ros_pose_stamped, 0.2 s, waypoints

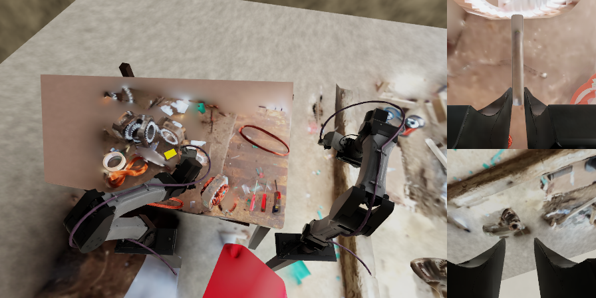R 263 -472 223, 23 -11 -97, 89 -38 25, 35. L 238 166 68, 68 -5 -73, -9 -100 -2, 13. Camera -182 15 982, 53 1 -85, 3 -100 1
right_pose: {position: {x: 0.2629, y: -0.4717, z: 0.2229}, orientation: {x: 0.828, y: 0.546, z: 0.066, w: 0.108}}
right_gripper: {position: 0.0345}
left_pose: {position: {x: 0.2385, y: 0.1659, z: 0.0682}, orientation: {x: 0.929, y: -0.045, z: 0.366, w: 0.008}}
left_gripper: {position: 0.0135}

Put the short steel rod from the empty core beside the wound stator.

right_pose: {position: {x: 0.2632, y: -0.4716, z: 0.2230}, orientation: {x: 0.828, y: 0.547, z: 0.066, w: 0.108}}
right_gripper: {position: 0.0339}
left_pose: {position: {x: 0.2400, y: 0.1639, z: 0.0759}, orientation: {x: 0.924, y: -0.037, z: 0.380, w: 0.013}}
left_gripper: {position: 0.0000}
